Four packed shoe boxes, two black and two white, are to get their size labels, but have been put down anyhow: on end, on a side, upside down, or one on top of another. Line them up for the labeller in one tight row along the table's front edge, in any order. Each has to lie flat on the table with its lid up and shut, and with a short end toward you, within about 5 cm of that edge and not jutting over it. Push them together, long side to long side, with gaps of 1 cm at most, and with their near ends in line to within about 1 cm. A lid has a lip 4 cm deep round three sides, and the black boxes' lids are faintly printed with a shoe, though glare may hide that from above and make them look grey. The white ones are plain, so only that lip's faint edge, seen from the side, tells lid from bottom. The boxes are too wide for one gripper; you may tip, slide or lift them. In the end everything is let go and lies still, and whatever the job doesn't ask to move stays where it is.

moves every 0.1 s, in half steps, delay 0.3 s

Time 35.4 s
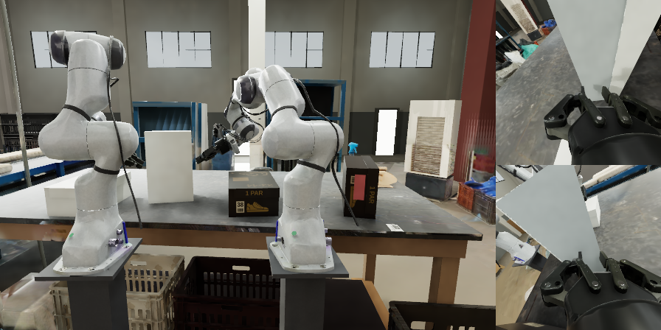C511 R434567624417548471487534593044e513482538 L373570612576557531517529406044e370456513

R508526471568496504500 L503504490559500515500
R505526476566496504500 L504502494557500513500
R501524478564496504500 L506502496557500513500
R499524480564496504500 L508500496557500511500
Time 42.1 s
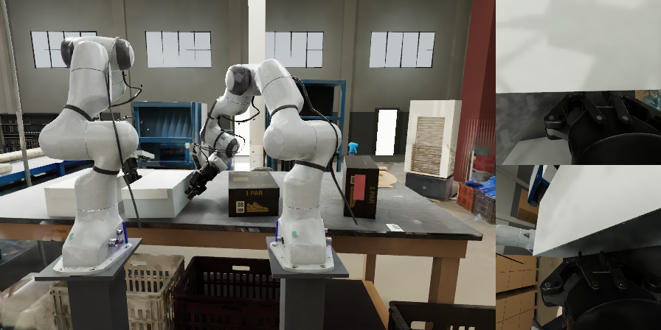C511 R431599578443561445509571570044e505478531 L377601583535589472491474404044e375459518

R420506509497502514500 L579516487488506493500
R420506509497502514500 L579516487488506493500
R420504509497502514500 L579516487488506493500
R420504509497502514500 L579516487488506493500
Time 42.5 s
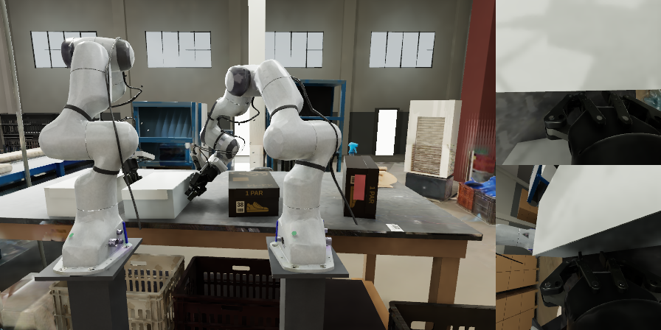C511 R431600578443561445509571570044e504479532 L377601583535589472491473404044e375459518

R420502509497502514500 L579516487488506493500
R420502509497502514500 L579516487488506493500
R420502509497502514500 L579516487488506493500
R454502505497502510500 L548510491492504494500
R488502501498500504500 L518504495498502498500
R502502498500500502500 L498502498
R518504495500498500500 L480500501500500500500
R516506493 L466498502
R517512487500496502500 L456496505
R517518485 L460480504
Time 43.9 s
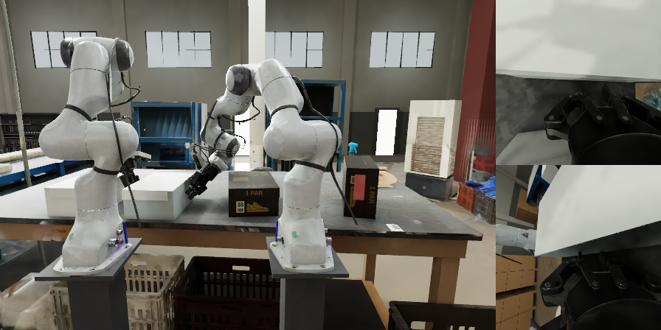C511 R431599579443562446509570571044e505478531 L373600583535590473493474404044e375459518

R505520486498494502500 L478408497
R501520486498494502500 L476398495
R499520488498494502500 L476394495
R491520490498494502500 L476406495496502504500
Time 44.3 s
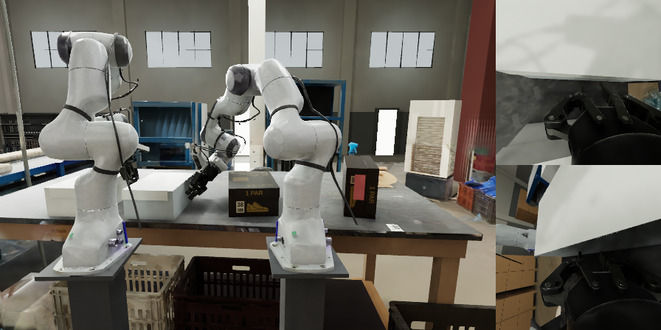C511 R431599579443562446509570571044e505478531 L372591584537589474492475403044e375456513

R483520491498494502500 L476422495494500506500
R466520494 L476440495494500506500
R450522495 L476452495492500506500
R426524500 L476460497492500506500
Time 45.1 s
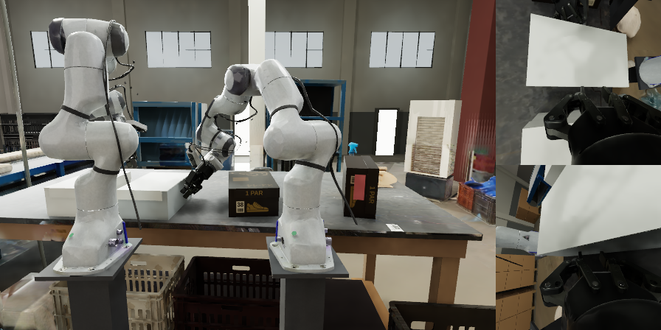C511 R424597578443562446507569572044e503479531 L372567584538589475490477403044e378450501

R412542509 L478498495492498506500
R432542510 L478500495492500506500
R446540509 L478500495492500506500
R456538509496500500500 L480500499494500506500
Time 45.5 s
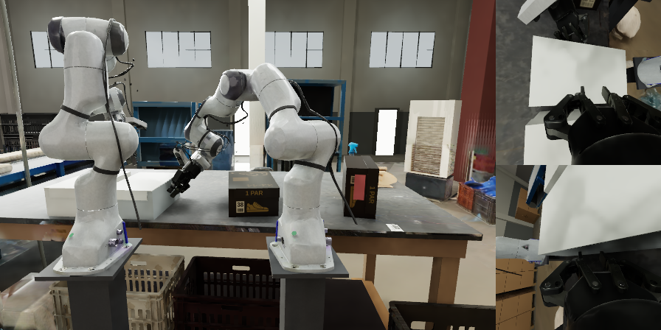C511 R410597578444562446507569572044e498484531 L372565584538589475490477403044e378449500

R460538508 L486502503
R470536506 L494504504
R478538503 L500506506
R486538501 L502506506
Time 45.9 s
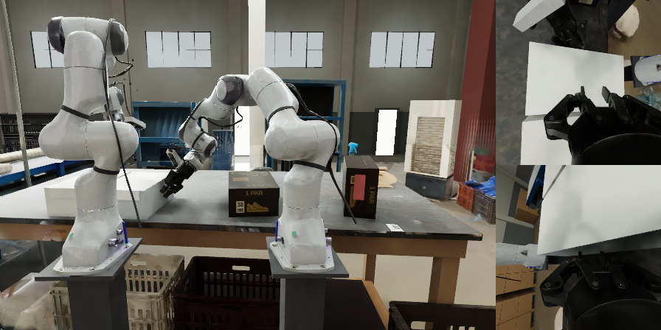C511 R403597579443562446508569572044e496488532 L369564583536589473491474404044e378449500

R490538501 L502506504
R490538501 L500504502
R490538501
R492536500
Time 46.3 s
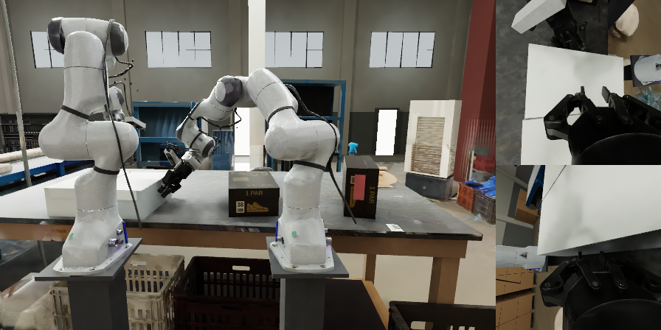C511 R400597580443562446508569572044e495489532 L369564584535589472491473404044e377449501

R492532498
R494526498
R496518500
R498506500
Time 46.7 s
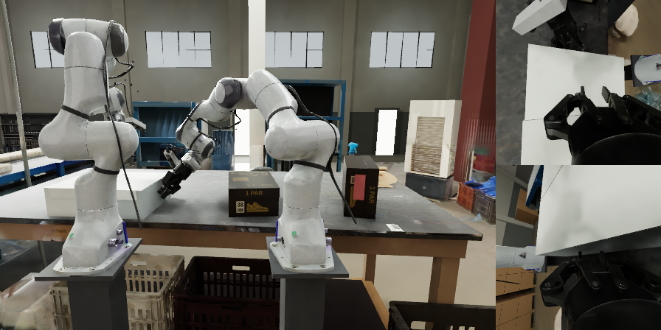C511 R400599580444562446508569572044e494491533 L369565584535589472491473404044e377450502

hold
R502492500
R502492500
R502492500
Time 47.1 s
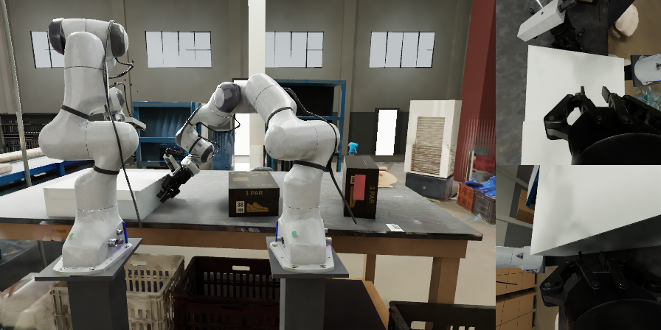C511 R399603580443561445508570571044e494494534 L369565584535589472491473404044e377450502

R516496497
R530502496
R542496496
R552492493
R551476487
R547458481
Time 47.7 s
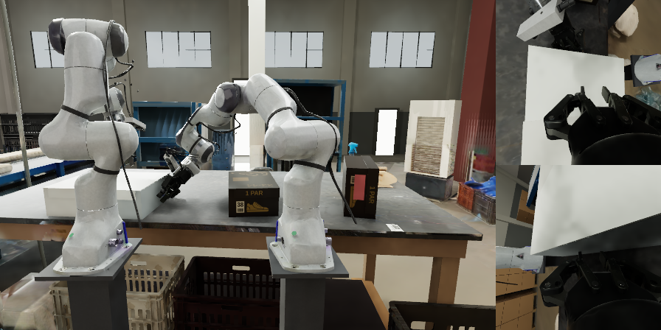C511 R400603580443561445508571570044e494494535 L369565584535589472491473404044e377450502

R543438477
R541424476
R541410476
R543402475
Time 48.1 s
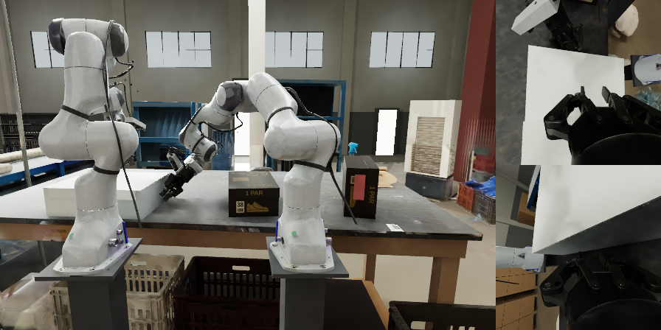C511 R402599582442561446508571570044e496491534 L369565584535589472491473404044e377450502

R547384475 L504500498
R549370475 L504498498
R599388480504496494500 L544486499508498496500
R649412483506494496500 L584476499514496491500
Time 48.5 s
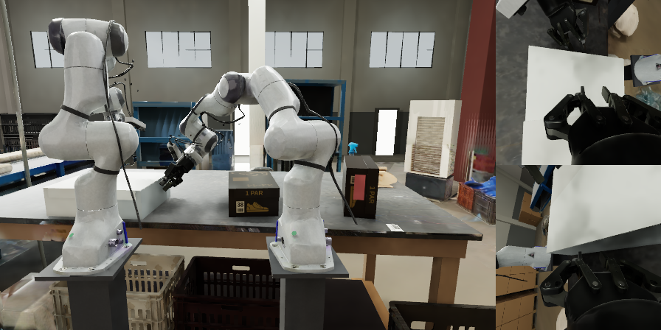C511 R402585582442560445507570571044e499483531 L369564584535589472491473404044e377449501

R694446487508494496500 L622478499521494487500
R718468487510494497500 L644484500525490487500
R721482483510492499500 L650494497525488487500
R717486477510492499500 L648502495523488487500
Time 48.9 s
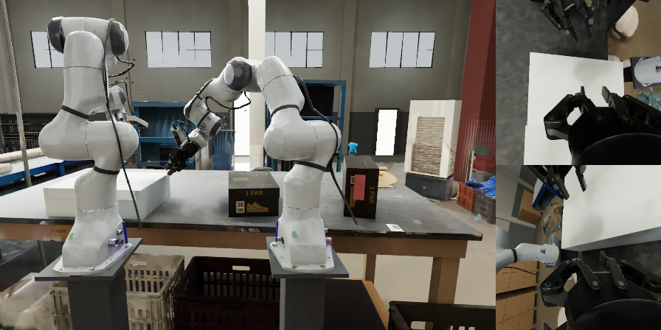C511 R414570583444563446507569573044e506473527 L376562584538589475490477403044e379448498

R711488476512492499500 L644508498523486485500
R705488476512492501500 L642510500523486485500
R703488474512490501500 L640512500523486485500
R701488474510490501500 L638512500523488485500
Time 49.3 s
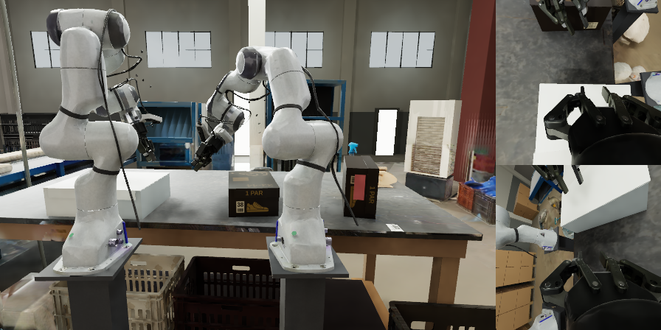C511 R444568586446566448506565576044e517464523 L399561584544589486490489401044e384446489

R699490474510490503500 L636514500523488485500
R697490477510490503500 L634514500525490485500
R695494477510490503500 L632516500525490485500
R693494477510490503500 L632518500525490487500
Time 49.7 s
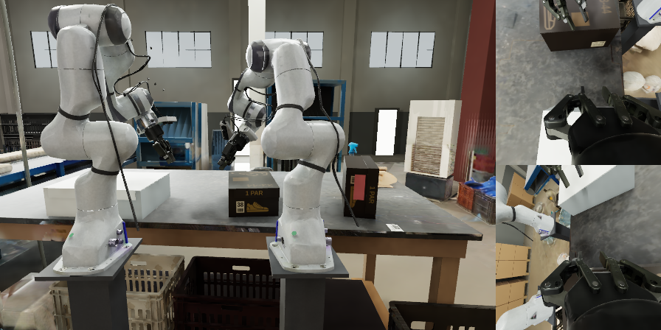C511 R470568588448569450504561579044e524460520 L418563584550586496494498400044e387445485

R689496477510490503500 L630522502523490487500
R687498477510490503500 L628526503523490487500
R675502476510490503500 L620532505521490487500
R663504477508490506500 L611542508519492487500
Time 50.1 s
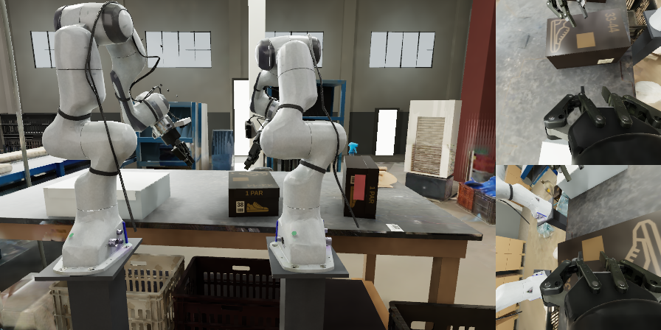C511 R498568590450572452501556583044e532458519 L440565584557582507498510401044e390445483

R637514478508492506500 L591552511515492489500
R615524481506492504500 L573560516514492491500
R575522484502492504500 L545548521508494496500
R541520484500492502500 L525534525504494498500
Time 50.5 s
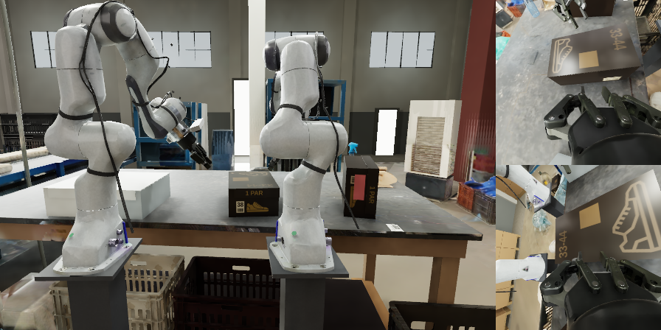C511 R525569590451575455499551586044e538458519 L459567582563576518502521402044e394445484

R519514485498492502500 L511522525
R511508485498492502500 L505514522502494500500
R509504483500492502500 L501512518502494500500
R509502481500494502500 L501512516
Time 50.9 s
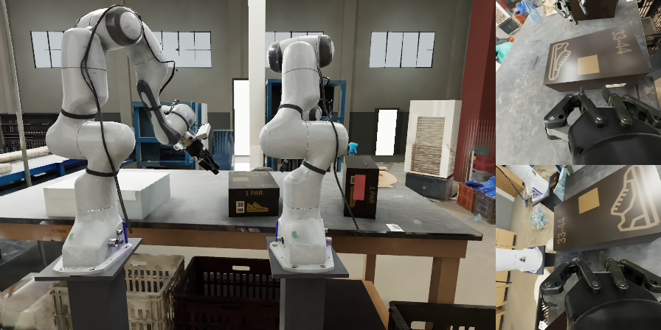C511 R535571590451575456498549587044e541458520 L466572582565573521504525403044e396446490

R507502484 L503512512
R507502486 L502510508
R503502488 L502506506
R501502490 L500502504
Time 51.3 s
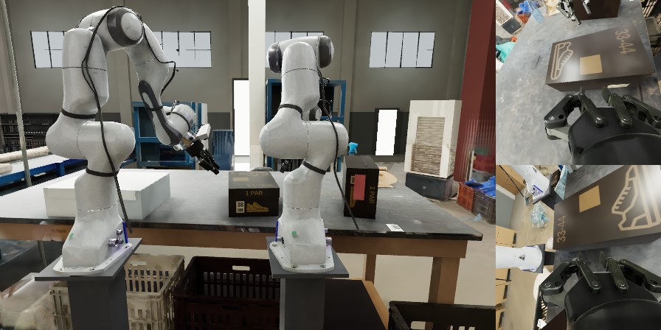C511 R536572590452575455496549587044e541459521 L466572584564573523505526404044e397447491

R500502494
hold
hold
hold
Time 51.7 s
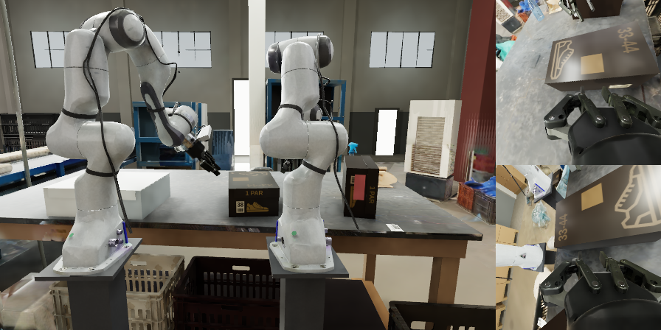C511 R537572588452575455495550587044e541459521 L467574585564573523506526404044e397447493

L500498498
L500498498
L500498498
L500498498
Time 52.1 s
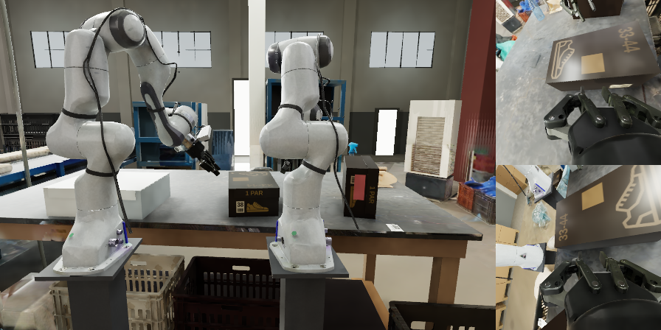C511 R537573588452575455495550587044e541459521 L466574585564573524506526404044e397447494

L500498498
hold
hold
hold
R498496500
R498496500
R498496498
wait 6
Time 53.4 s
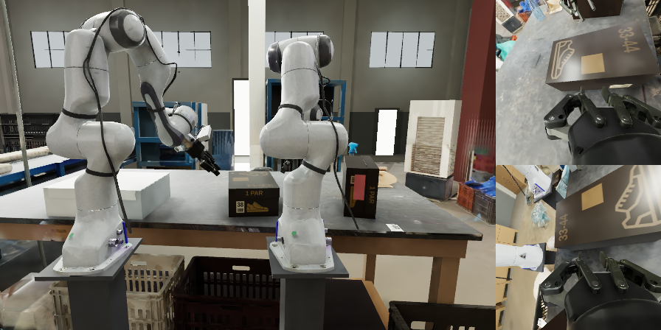C511 R537572588452575455495549587044e541459520 L467574585564573524506526404044e397447494

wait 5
R492538500 L506538498
R486576501 L514574497
R476614499 L522616499
R468642500 L528650504
R466644504496498504500 L533654514496500504500
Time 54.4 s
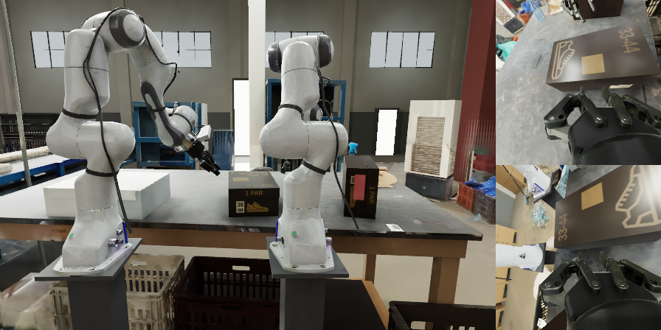C511 R537575588452576456496549587044e541459521 L467575584565572525507527404044e398448496

R468636508496498506500 L535646524496500504500
R471606516496500506500 L534616532
R473580524498500506500 L530590536
R472548528 L530560534
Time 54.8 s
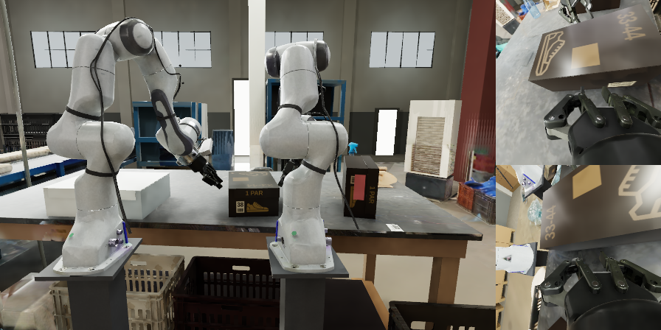C511 R533590586453576455497549587044e539463526 L470590582566571524506527404044e401453505

R470528528 L530540530
R465518524502500506500 L531526522
R463514520 L531520516
R451508511498502508500 L548508507500502498500
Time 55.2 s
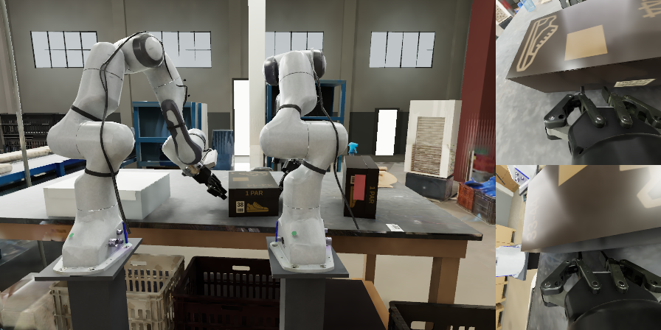C511 R530601586453575454496550586044e538468532 L474601584566572523506526404044e404460517

R432500504495502512500 L572494498499506490500
R406490495493502518500 L603478488499510482500
R381480487491502523500 L635460476498514474500
R381480487491502523500 L633460476498514474500
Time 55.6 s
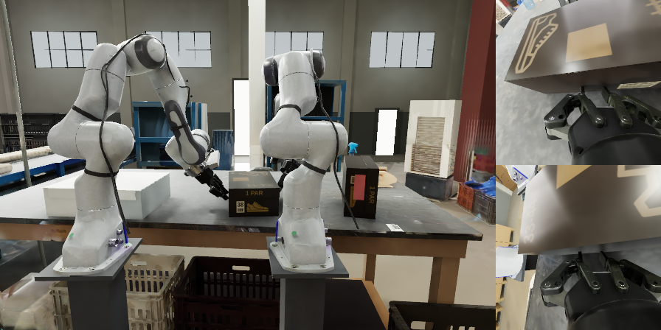C511 R528601587454576454496549587044e538468532 L475602585564573524506527404044e406461518

R381480487489502523500 L633462476498514474500
R381480487489504523500 L633462476498514474500
R381480487489504523500 L633462476498514474500
R381480487489504523500 L633462476498514474500
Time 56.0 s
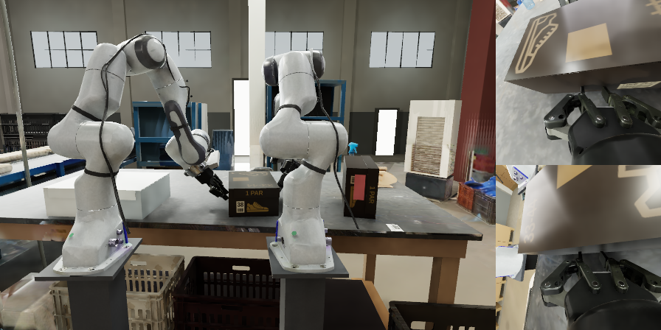C511 R528601587454576454495549587044e538468532 L475602585564573524506527404044e406461518

R381480487489504523500 L633462476498514474500
R381480487489504523500 L633462476497514474500
R381480487489504523500 L633462476497514474500
R383470487489504523500 L633450478498514474500
R383458489489504523500 L631438480498514474500
R381444487489506525500 L623426479497514476500
R381428485489506525500 L615414479495514478500
R371420479489510525500 L597408474495514480500
R360416476489512523500 L578408469493514482500
R340422467489514523500 L558416463493516484500
R324430462491514521500 L540426458491516486500
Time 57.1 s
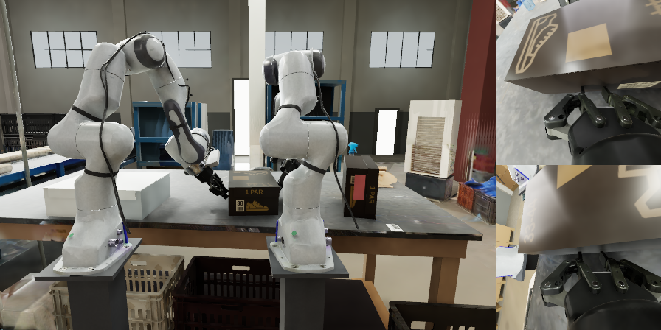C511 R528599587453576455495549587044e538467531 L475599586564573524505527404044e405460516

R309440455491516519500 L523438451491518488500
R301448449493516516500 L513446445491520488500
R290454444493518516500 L501454442491524490500
R284458442493520516500 L492460438492524492500
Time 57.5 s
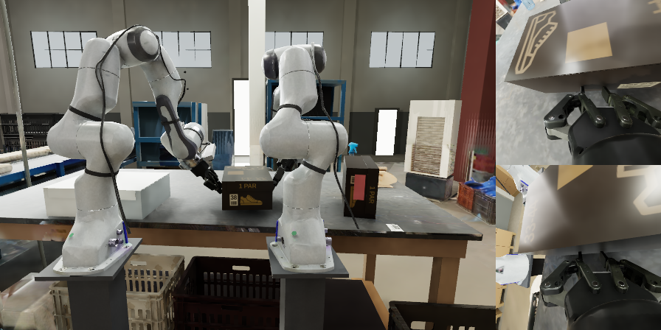C511 R519593584450574456498550587044e536463526 L466593585562575523503526404044e401455509

R284462444495520516500 L490468436492526494500
R287468446495520516500 L492478434492526494500
R305476457495518516500 L515488439492524492500
R324484466495516516500 L533500444491524488500
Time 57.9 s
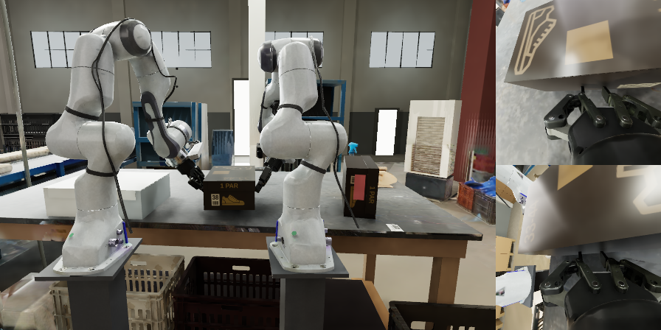C511 R504593578447574458502550586044e533459521 L451593581558579520498526404044e397451504

R355486482495512516500 L563502454493522486500
R375486493495510516500 L584502465493522482500
R390482504497510516500 L597500472493520482500
R399482512497508516500 L601500478493518482500
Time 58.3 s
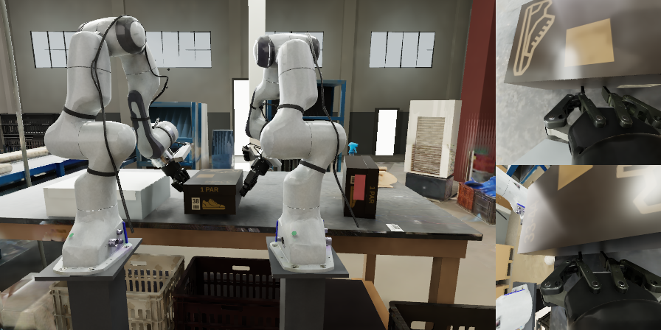C511 R489595571445574461507550586044e529457517 L436596577554582518493526404044e394449501

R403484516497508516500 L601502480493516480500
R405486518497506516500 L599504482493516482500
R405488522497506514500 L599506484493514482500
R407492523499506514500 L597506486493514482500
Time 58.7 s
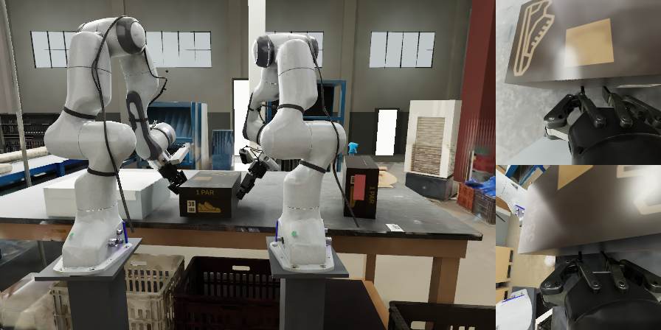C511 R487598568445574462508551586044e528457517 L434598575554583517491526404044e394450501

R409494523499504514500 L597508486493514482500
R409496523499504514500 L595508486493514482500
R409498525499504516500 L595510486493514482500
R411498525499504516500 L595510486493512482500
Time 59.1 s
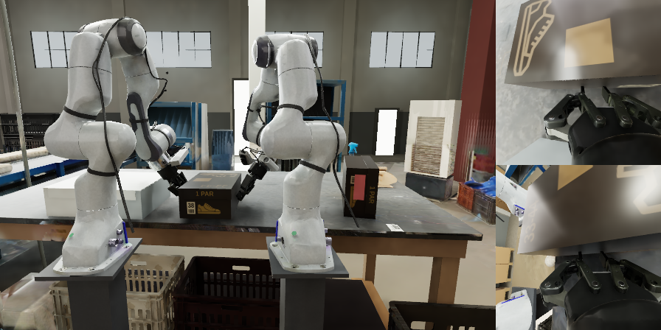C511 R487599568445574462509551586044e528457517 L434599575554583517491525404044e394450503

R409494527499506516500 L595506488493512482500
R409490527497506516500 L593504489495512482500
R409486527497506516500 L593502489493512484500
R409484527497506516500 L593502489493512484500
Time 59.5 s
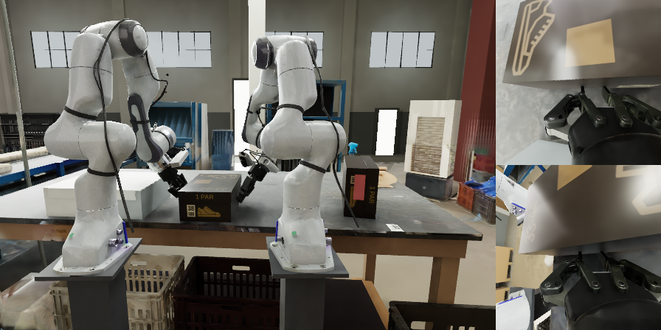C511 R487601567445574462509551586044e528458518 L434601574554583516491525404044e394451504

R409484527497506516500 L593502489493512484500
R409484527497506516500 L593502489493512484500
R409484527497506516500 L593502489493512484500
R409484527497506516500 L593502489493512484500
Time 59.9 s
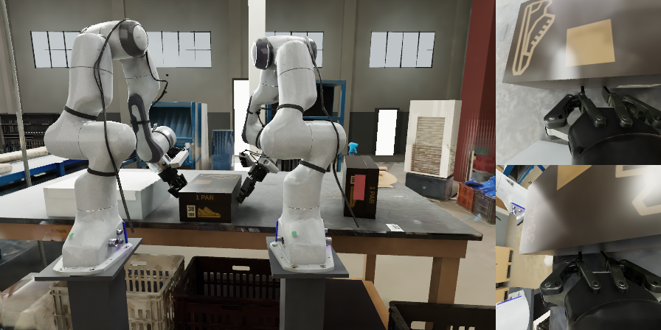C511 R487601567445574462509551586044e528458519 L434601574554583516491525404044e394451504

R443490517499504510500 L560500493495508488500
R478494507500502504500 L526500495498504494500
R496498502500500502500 L506500498500502498500
R516500499500500500500 L484498499500500500500
R520502499 L470498502
R524502499502500500500 L454498503
R518500499 L456482501
R512498501 L464468498
R508496502 L474448498
R506496502 L482434495
R502496502502498504500 L486418493
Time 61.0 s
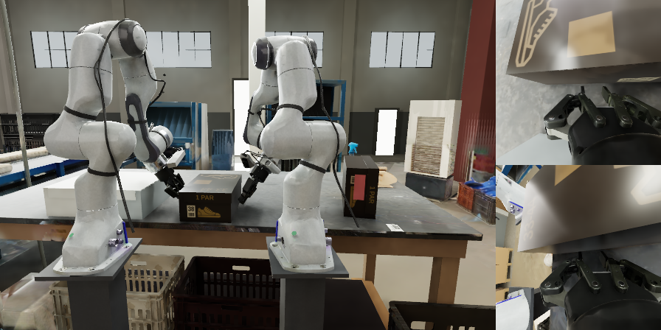C511 R489602567445575462510551586044e528458519 L430601575554582518492526404044e393450503

R500496502 L485410491
R496496502 L483396489
R494496502 L481388489
R486496505 L481396489
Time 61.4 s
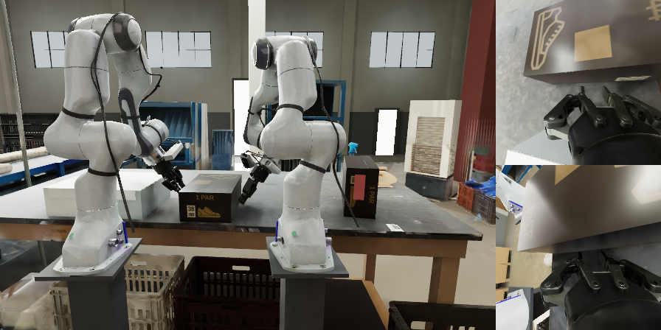C511 R489602567446575462510550586044e528458519 L428590576555582517490527404044e391447493

R478496505 L481410489
R456496509 L481430489
R437496514 L481444491496498504500
R413496519 L482456493496498504500
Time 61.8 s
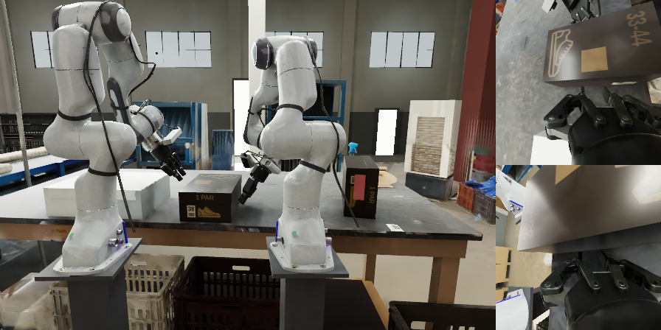C511 R489602567446575462510550586044e528458519 L428576576556581517490527404044e389444480

R393498526 L484462495496498504500
R377498529 L484478497494498506500
R372502531498506502500 L482488497494498506500
R370508534498506502500 L482498499494498506500
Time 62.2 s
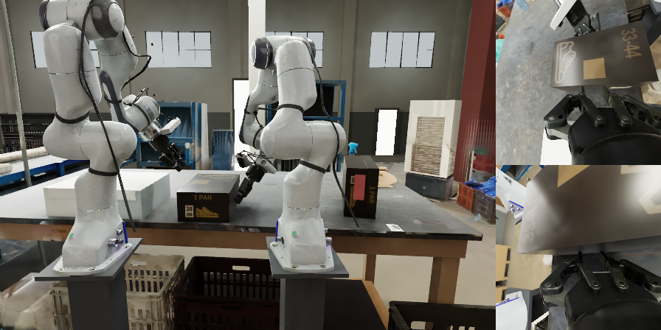C511 R483602567446575462508549587044e526458518 L428566575556581518490528404044e388444470

R372514533496506504500 L482502499494498506500
R384520533496504504500 L482504499494498506500
R396522532494504504500 L482502501494496506500
R414522529494506504500 L486502501496498504500
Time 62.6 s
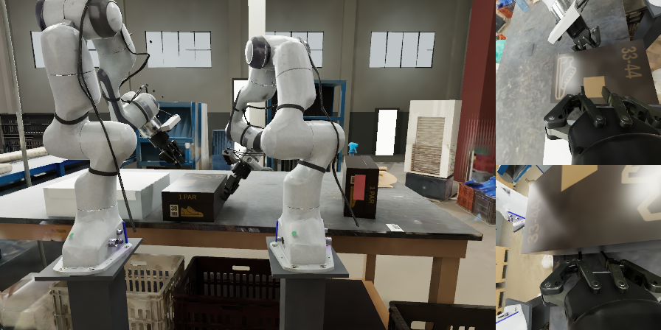C511 R468599569447576463508548588044e522458518 L428564575556581518490528404044e388444467

R426522528494506504500 L494498502
R435520526494506504500
R439518524496506504500 L504498504
R449518521496506504500 L504498504
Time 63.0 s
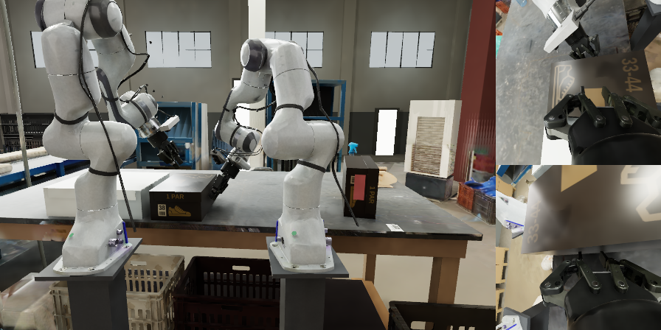C511 R456599571447576463508548588044e518461519 L425565575554582516490525404044e388444467

R457518517496506504500 L504498504
R463518514494506504500 L502498504
R467518514494506504500
R467516514494506504500
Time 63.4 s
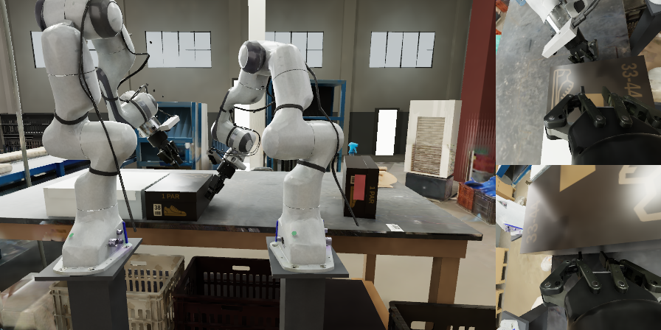C511 R453600572447577463507547588044e517462520 L426564575554583516490525404044e389444467

R467516514494506504500
R471516512496506504500
R480514509
R490510505
